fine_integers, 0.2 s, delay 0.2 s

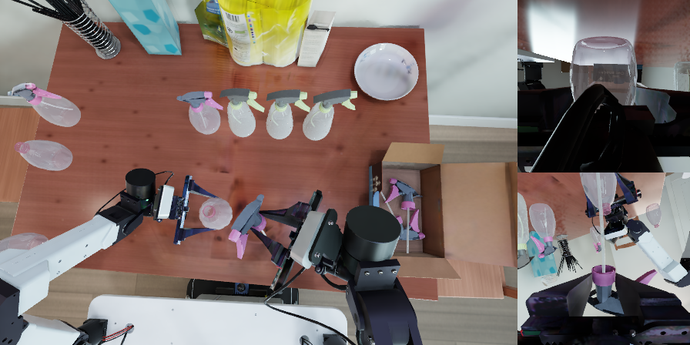R 304 -122 269, 30 88 -38, -89 40 24, 29. L 318 7 68, -7 -96 -28, 100 -6 -3, 75. Camera 310 -146 713, 18 7 -98, 6 -100 -6
30418,-12175,26903,-9917,18422,9599,2895,31806,656,6818,14584,14022,-11208,7539

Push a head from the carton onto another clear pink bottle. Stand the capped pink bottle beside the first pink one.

29362,-5523,29671,-12904,14027,10567,0,31659,530,4926,14634,13759,-11337,3557
